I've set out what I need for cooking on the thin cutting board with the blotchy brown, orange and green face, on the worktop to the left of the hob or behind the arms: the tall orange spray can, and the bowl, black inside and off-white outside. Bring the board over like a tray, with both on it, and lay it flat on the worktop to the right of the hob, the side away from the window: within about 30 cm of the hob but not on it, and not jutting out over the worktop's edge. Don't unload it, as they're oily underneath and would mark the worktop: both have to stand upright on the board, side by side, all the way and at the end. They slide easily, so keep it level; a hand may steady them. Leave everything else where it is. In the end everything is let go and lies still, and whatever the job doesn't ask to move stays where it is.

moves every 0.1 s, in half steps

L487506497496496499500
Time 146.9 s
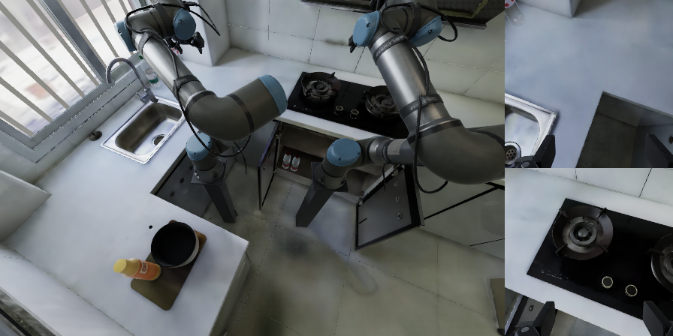C559 R613616457503588548600501492088 L431619475505589546600499491087

L454520488486486499500
L405538470470470497500
L360554443454456495500
L328562411439444491500
L314564378430440489500
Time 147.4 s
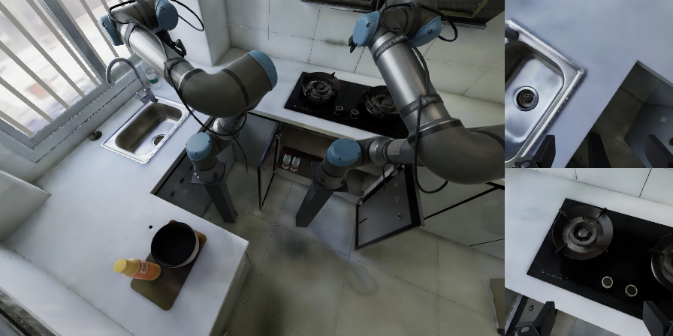C559 R613616457503588548600501492088 L404629463500599516598497521087

L313556347421438488500
L322544321418440485500
L336526306418444482500
L355512301423452479500
L374498306429460478500
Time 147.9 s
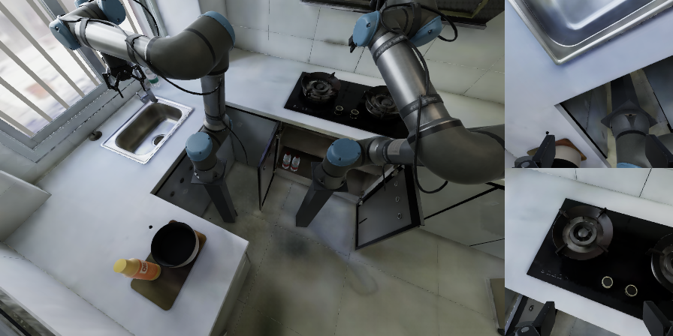C559 R613616457503588548600501492088 L367637422518589458580511559087

L397490323437470477500
L416488350449478481500
L436490386462486484500
L460492427477490490500
L482496468489496494500
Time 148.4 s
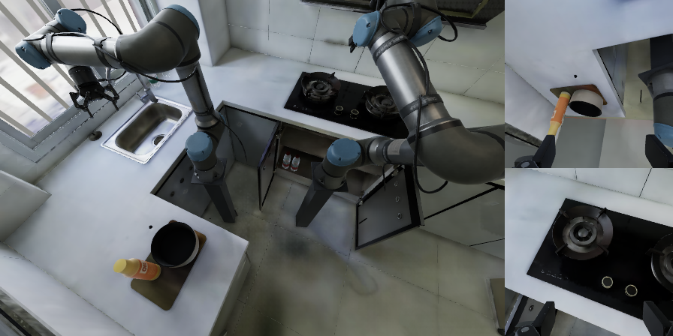C559 R613616457503588548600501492088 L351635394536567436573522564087

L496498492
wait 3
L496502495502498501500
L493506477506496499500
L483514449511490499500
L480520421515486497500
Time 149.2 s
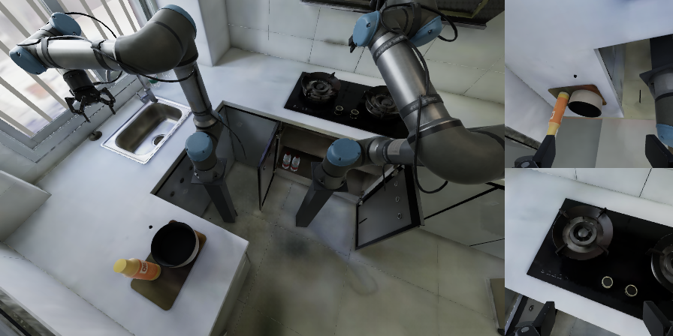C559 R613616457503588548600501492088 L349636388539569439571519568087

L477526395520482497500
L480530371523482500500
L484534349526480502500
L495534332526478505500
L509532320525478507500
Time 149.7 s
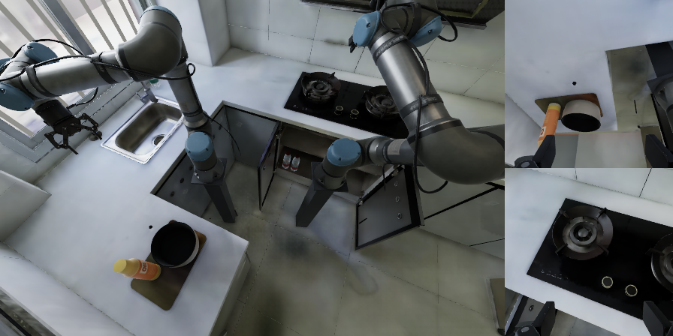C559 R613616457503588548600501492088 L345643356547579460559506580087

L527530314523480510500
L543528312520482513500
L562526313517482513500
L575522323515484514500
L586518339510486513500
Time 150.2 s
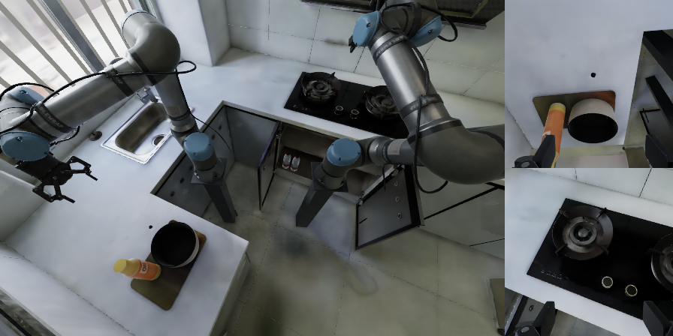C559 R613616457503588548600501492088 L357649315543588478547499588087

L589514357507488513500
L588510378504490511500
L580508402503492510500
L563506430501494506500
L542504459
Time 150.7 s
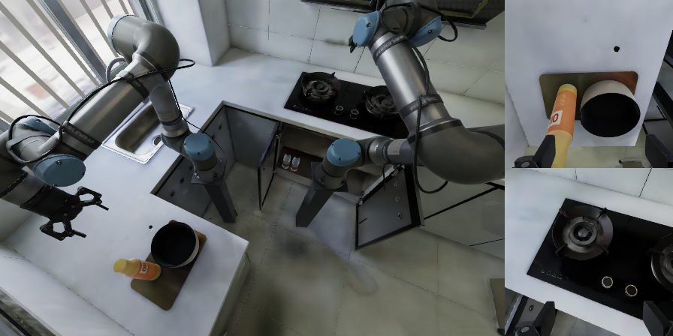C559 R613616457503588548600501492088 L375651291538591484541499591087

L518500483
L505500496
hold
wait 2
L501512496500500503500
L498544486504500508500
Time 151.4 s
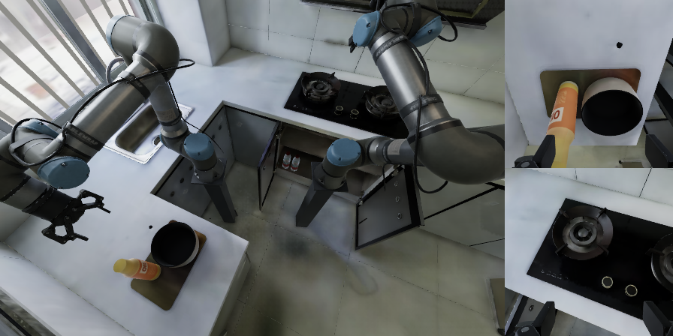C559 R613616457503588548600501492088 L376653289537592484541500591087

L497592475510498513500
L497636468514498518500
L501666466516496522500
L506682469515498527500
L511684479515498529500
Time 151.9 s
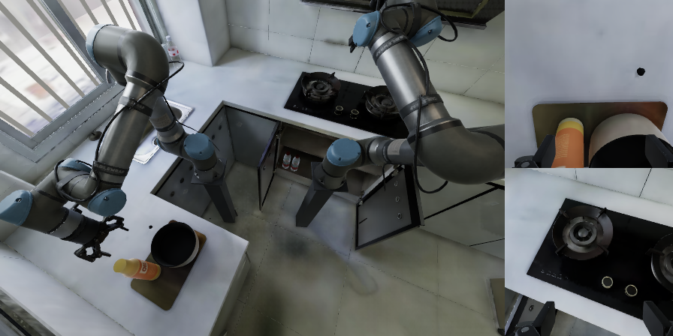C559 R613616457503588548600501492088 L376685282521598494539497592087

L516674489513500530500
L517652498510498530500
L516624505506500525500
L513592510504500521500
L508558509503500512500
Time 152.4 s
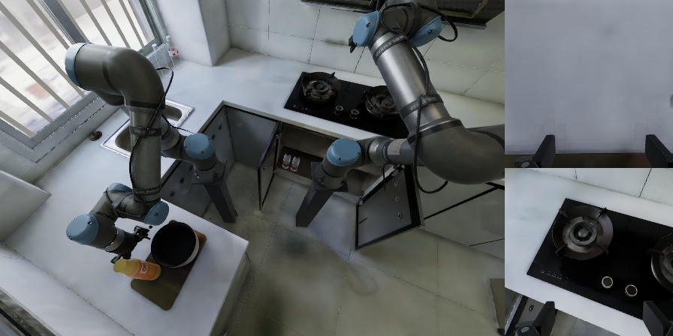C559 R613616457503588548600501492088 L379714282501600500540500592087

L504526505
L502508501
hold
hold
hold
L500504500500500500460
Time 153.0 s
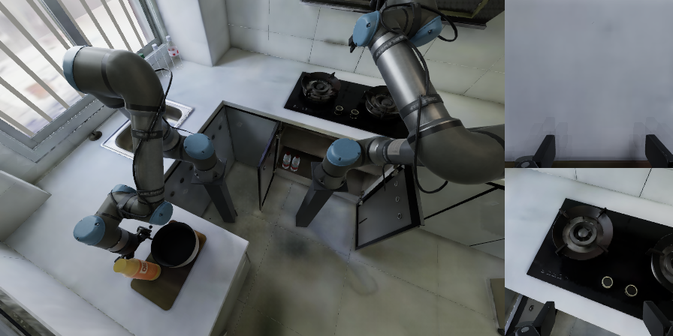C559 R613616457503588548600501492088 L380716282500600500539500592087

L500504500500500500460
L500506500500500500460
L499504502500500500474
L500506500500500500489
L500504500
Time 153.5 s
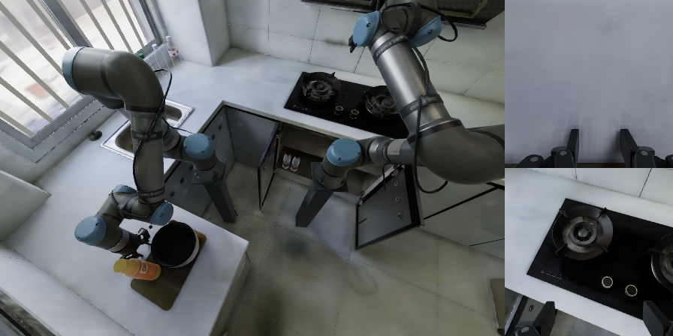C559 R613616457503588548600501492088 L380717282500600500539500592044

L500506500
L500504500
L500500500
L500500500
hold
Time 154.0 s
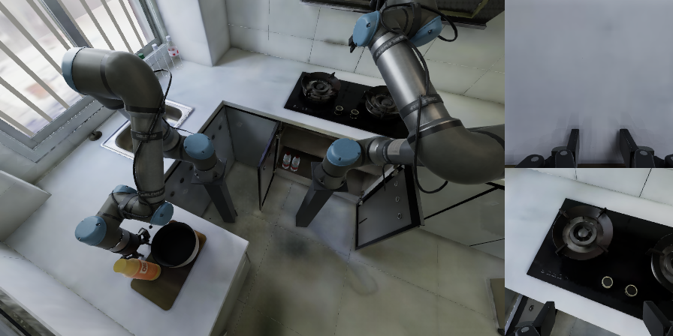C559 R613616457503588548600501492088 L380718282500600500539500592043

L500498497
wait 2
L501496498
L504494498
L507494498
L504496498
hold
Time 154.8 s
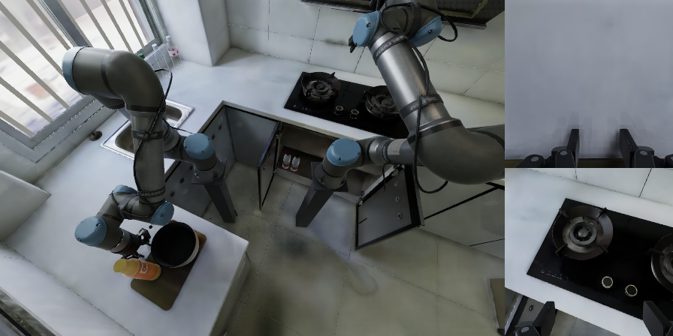C559 R613616457503588548600501492088 L381717282500600500539500592043

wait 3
L507500498
L514500495
L514502495
L512502494
L512502494
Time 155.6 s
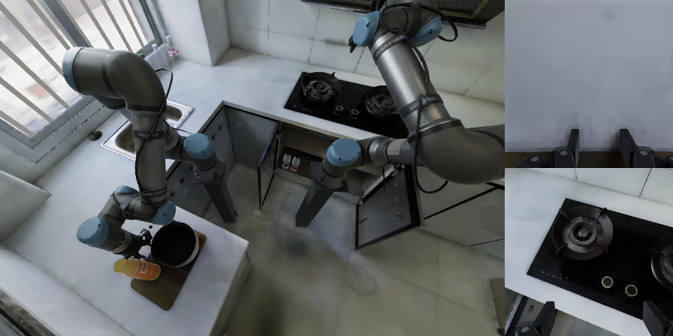C559 R613616457503588548600501492088 L383717281500600500539500592043

L511502496
L510502497
L510500497
L511500496
L511502496
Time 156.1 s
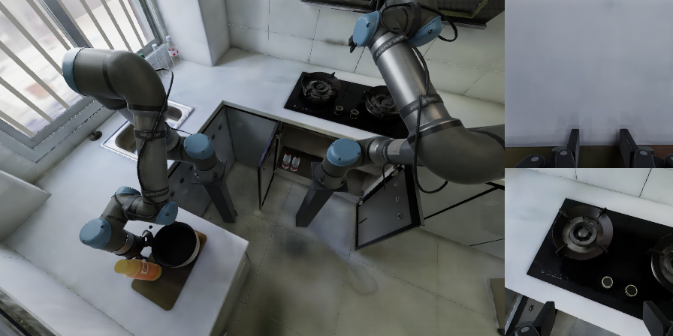C559 R613616457503588548600501492088 L385717280500600500539500592043

L510502497
L510502497
L508502499
L508502499
L508502499
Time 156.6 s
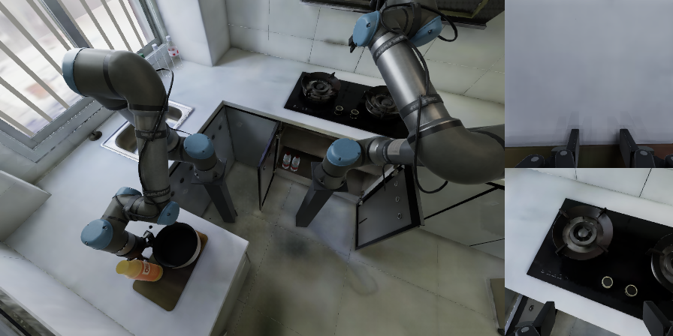C559 R613616457503588548600501492088 L386717279500600500539500592043

L508502499
L508502499
L508502499
L508502499
L507502500
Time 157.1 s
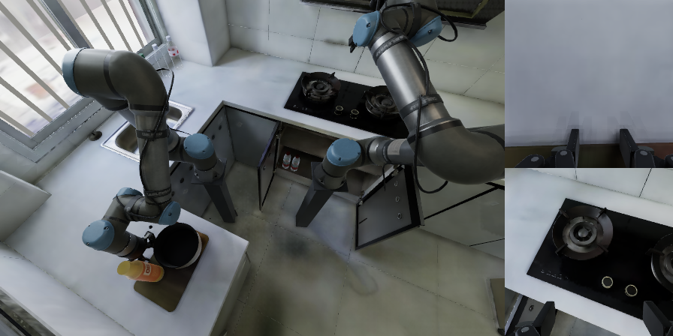C559 R613616457503588548600501492088 L387716279500600500539500592043

L507504500
L507504500
L508504499
L500500500
L500500500
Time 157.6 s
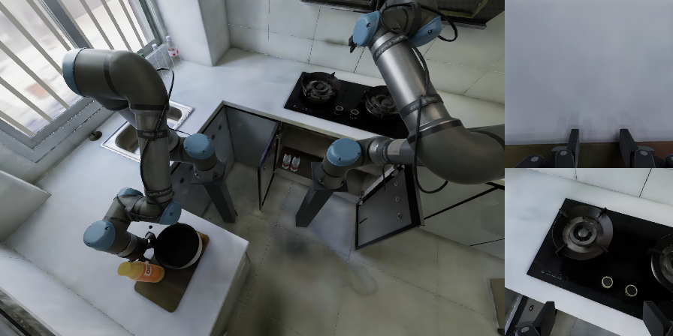C559 R613616457503588548600501492088 L388716278500600500539500592043

L496496505
hold
hold
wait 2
L493504500
L479508501500496500500
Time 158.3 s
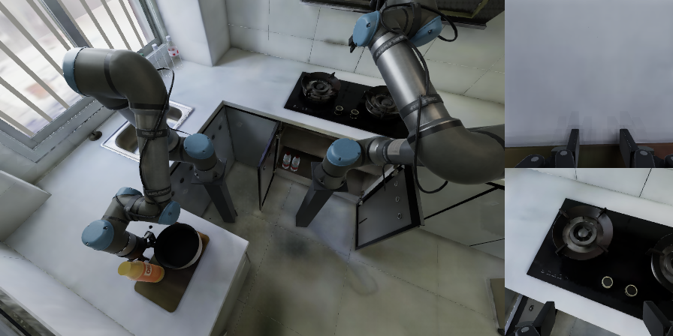C559 R613616457503588548600501492088 L387716279500600500539500592043

L473512502
L482508501
L494504501
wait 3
L505500496
L510500493
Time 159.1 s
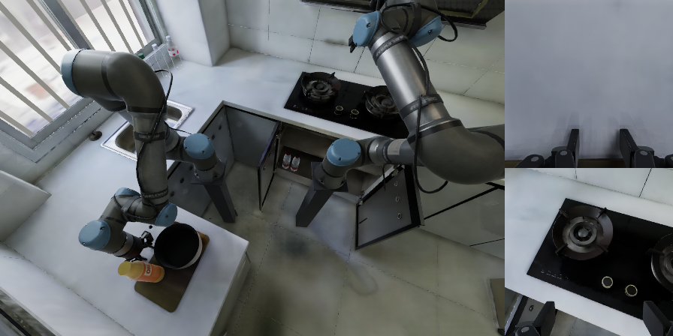C559 R613616457503588548600501492088 L384717279500600500538500593043

L514500491
L513500493
L513502493
L513502493
L515500494
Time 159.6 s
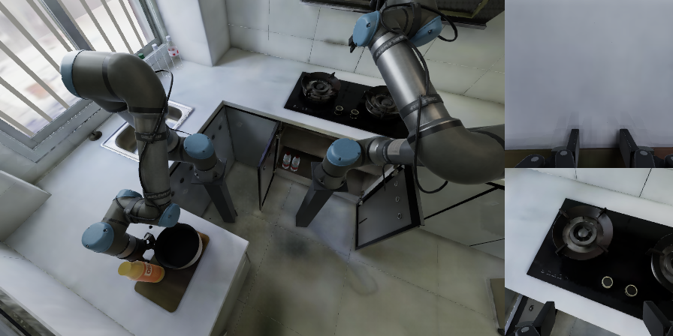C559 R613616457503588548600501492088 L387717277500600500538500593043

L515500494500498500500
L518500493
L519500492
L520500490
L520500490500498500500
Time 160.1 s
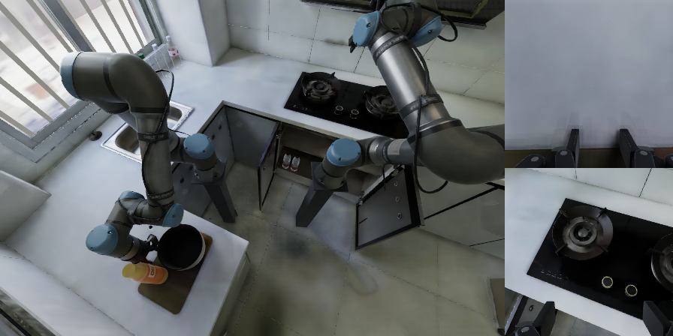C559 R613616457503588548600501492088 L391717276500600500537500593043

L523500490
L524500488
L526500489500498500500
L526500489
L526500489500496500500
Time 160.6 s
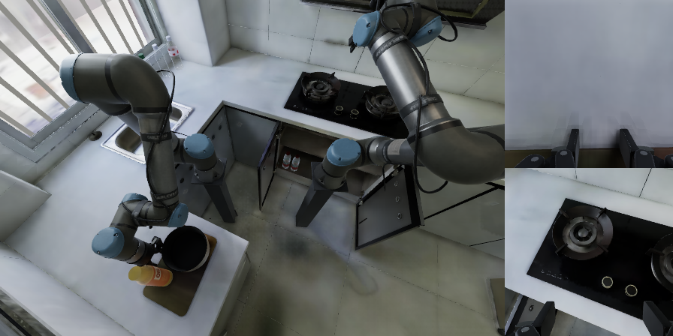C559 R613616457503588548600501492088 L396717274500600500535500594043

L526500489
L526500489
L527500491500498500500
L527500491
L527500491
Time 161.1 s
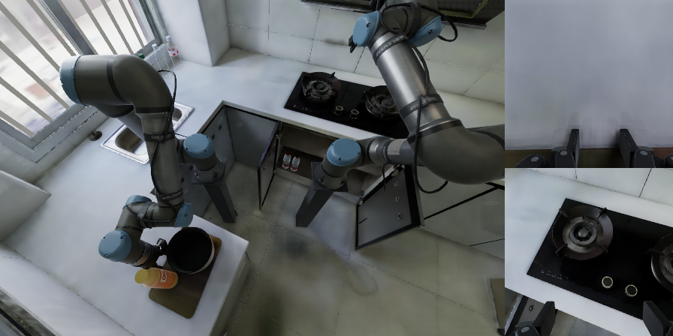C559 R613616457503588548600501492088 L402717271500600500533500594043

L527500491500498500500
L527500491
L527500491
L526500492498498499500
L528500493
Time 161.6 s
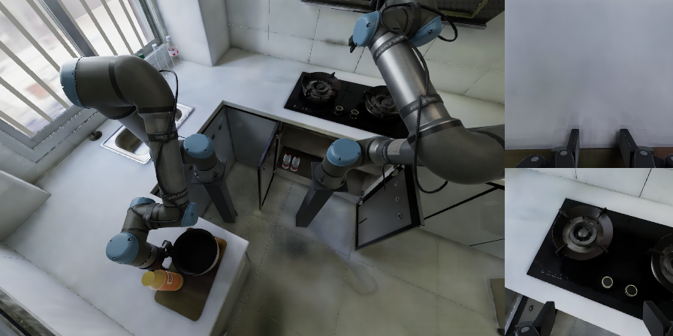C559 R613616457503588548600501492088 L408717270500600500532500595043

L528500493500496500500
L529498492
L526498492
L528498493
L528500493500498500500
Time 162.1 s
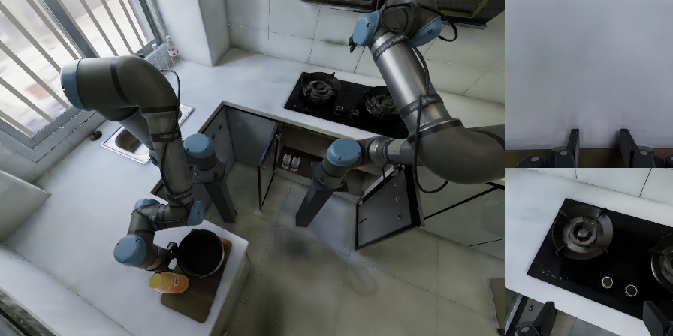C559 R613616457503588548600501492088 L414717268500600500531500595043

L528500493
L528500493500496500500
L528500493
L529500495
L529500495501498498500
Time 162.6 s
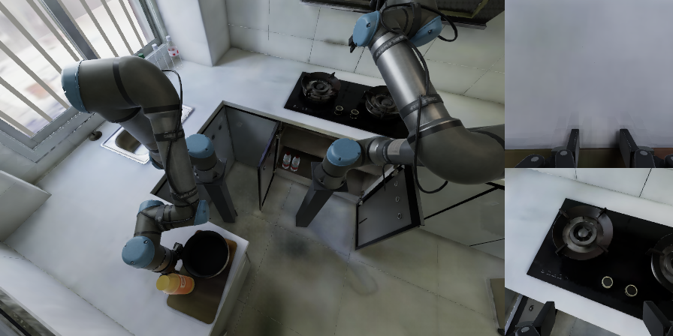C559 R613616457503588548600501492088 L420717267500600500529500596043

L529500495
L528500496
L528500496500498500500
L528500496
L528500496
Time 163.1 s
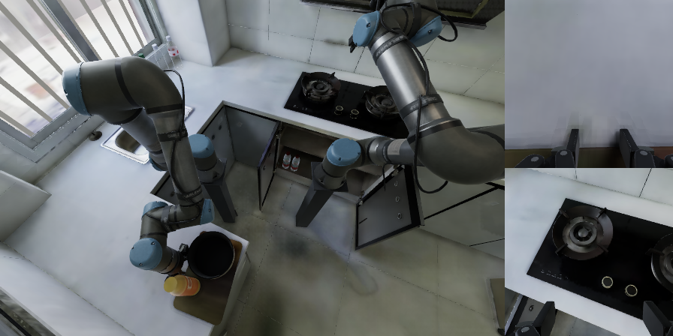C559 R613616457503588548600501492088 L426717266500600501527499596043

L528500496500498500500
L527500498
L528500499
L528500499500498500500
L530500497
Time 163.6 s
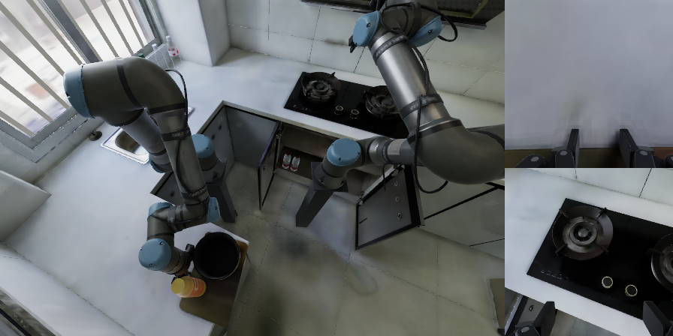C559 R613616457503588548600501492088 L432717266500600501526499597043

L530500497
L527500498500498500500
L524500498
L516500499
L513500500
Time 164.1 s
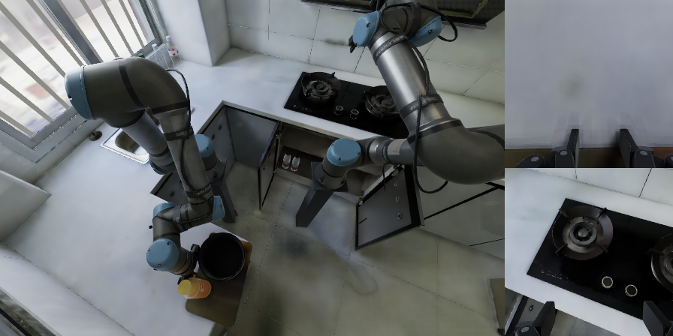C559 R613616457503588548600501492088 L437717266500600501525499597043

L500494500
L493488502
L482450504496498495505
L478416506494498488505
L475382503493500480518
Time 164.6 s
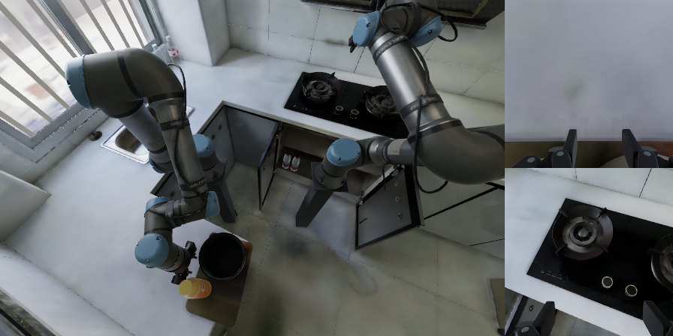C559 R613616457503588548600501492088 L434707267505600499524500597048

L475374503494500475513
L475368503493500472525
L475368506492500474514
L476368505493500477526
L476368505494500478514
